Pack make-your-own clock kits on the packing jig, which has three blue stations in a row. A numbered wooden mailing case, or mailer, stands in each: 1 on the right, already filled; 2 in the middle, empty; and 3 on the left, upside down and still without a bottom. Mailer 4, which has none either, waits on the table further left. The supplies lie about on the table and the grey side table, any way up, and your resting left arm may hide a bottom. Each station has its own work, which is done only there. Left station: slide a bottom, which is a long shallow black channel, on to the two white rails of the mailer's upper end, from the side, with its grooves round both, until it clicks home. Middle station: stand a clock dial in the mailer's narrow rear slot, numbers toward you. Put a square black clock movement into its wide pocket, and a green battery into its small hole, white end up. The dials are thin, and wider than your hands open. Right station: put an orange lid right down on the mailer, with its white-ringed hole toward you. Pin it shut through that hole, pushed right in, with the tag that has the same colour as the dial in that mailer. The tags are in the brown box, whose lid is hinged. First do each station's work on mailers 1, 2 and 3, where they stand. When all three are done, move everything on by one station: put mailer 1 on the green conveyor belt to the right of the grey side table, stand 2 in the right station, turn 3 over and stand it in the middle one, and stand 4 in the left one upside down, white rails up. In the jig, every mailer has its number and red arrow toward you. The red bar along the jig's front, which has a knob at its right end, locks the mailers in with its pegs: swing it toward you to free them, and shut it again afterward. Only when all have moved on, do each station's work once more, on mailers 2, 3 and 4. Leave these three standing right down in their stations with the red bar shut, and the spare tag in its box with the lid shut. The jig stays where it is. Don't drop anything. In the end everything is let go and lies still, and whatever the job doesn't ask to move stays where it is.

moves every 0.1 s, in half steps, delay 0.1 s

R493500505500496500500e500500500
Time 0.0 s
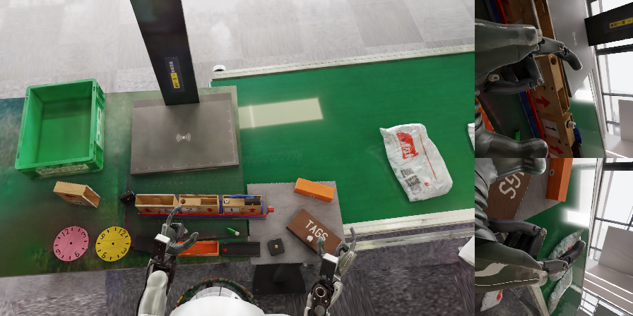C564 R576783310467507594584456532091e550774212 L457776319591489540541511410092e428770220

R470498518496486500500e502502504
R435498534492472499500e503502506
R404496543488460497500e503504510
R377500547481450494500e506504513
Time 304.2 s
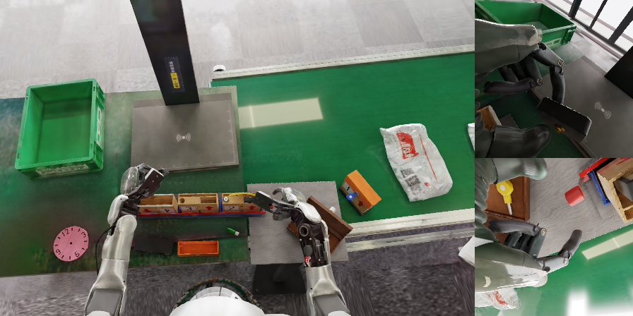C564 R531796341459590490500511599069e562773254 L426770362561565545537527411013e403763258

L526486501502504500491
L526488499500506500491
L528488499
L530486499500504500491
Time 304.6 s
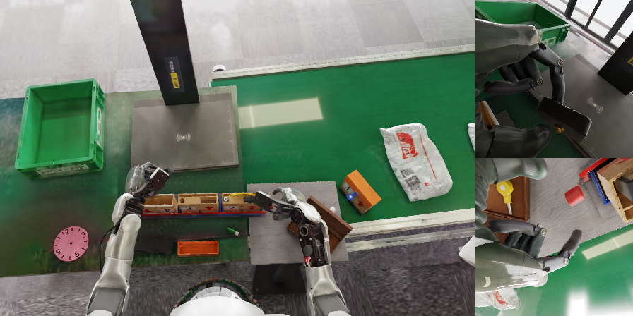C564 R531796341459590490500511599069e562773254 L431768362562565543534527410013e405763259

L532486498500506502491
L530486499500506502491
L530486499500506500491
L530486497498504500491
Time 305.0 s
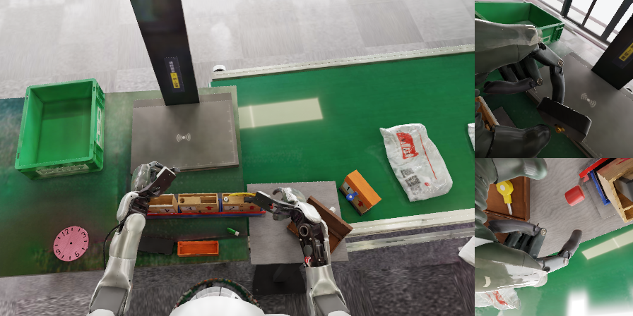C564 R531796341459590490500511599069e562773254 L437766362563566541531527409013e407762260

L526488497
L528490497498506502491
L530492495498506502491
L531490492498506502491
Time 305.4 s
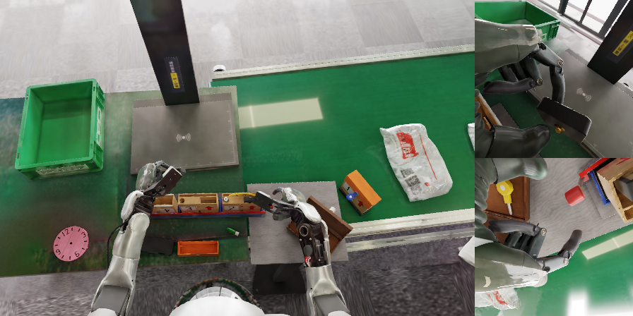C564 R531796341459590490500511599070e562773254 L442764361563568538528525407013e409762260

L531492492496506502491
L529492493496506502491
L531490492498506502491
L531492492498506502491e525500503
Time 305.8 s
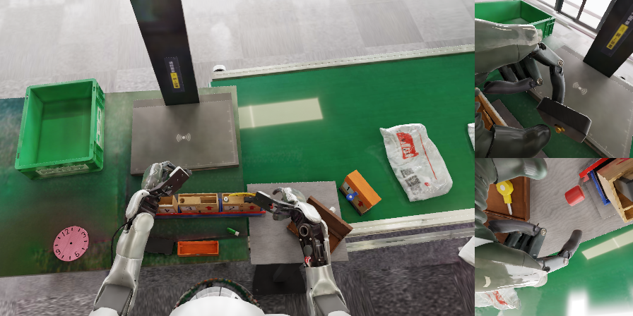C564 R531796341459590490500511599070e562773254 L447763359563570534525523406013e411762261

L528492495e524500501
L525496493496504500491
L525502489492506503491
L529502487493506505491
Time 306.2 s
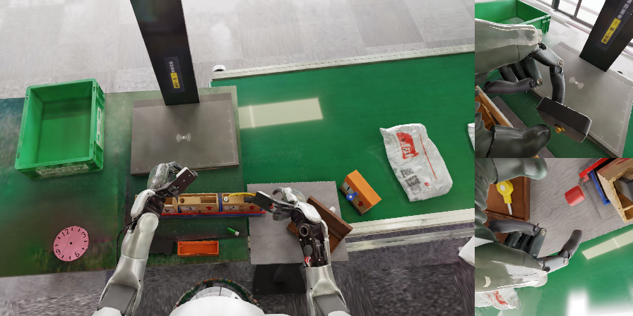C564 R531796341459590490500511599070e562773254 L452763358563572530521521405013e414762261

L529502487494506505491
L529502487494506505491
L529502487494506505491
L529502487494506503491e524502497
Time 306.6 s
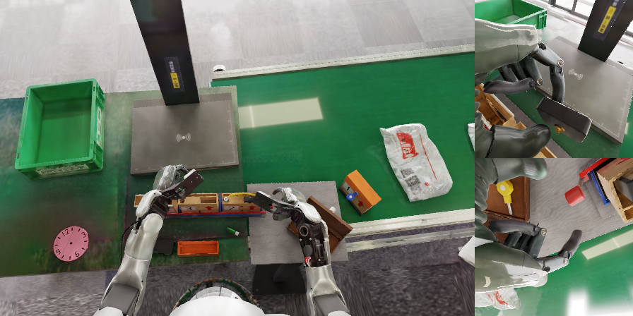C564 R531796341459590490500511599070e562773254 L458764355561576523517516403013e416762262

L521500490496504502491e522502497
L517506490494504503491
L515516488493506505491
L518520486493506507491
